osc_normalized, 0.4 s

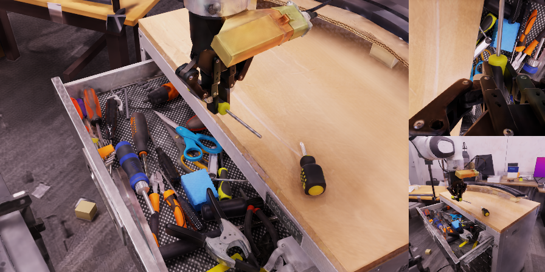R 518 4 68, 2 -2 -100, -100 -9 -2, 20. Camera 189 -477 539, 39 62 -68, 85 -53 0

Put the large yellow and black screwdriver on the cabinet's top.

[0.278, 0.073, 0.003, -0.001, 0.005, -0.135, 1.00]
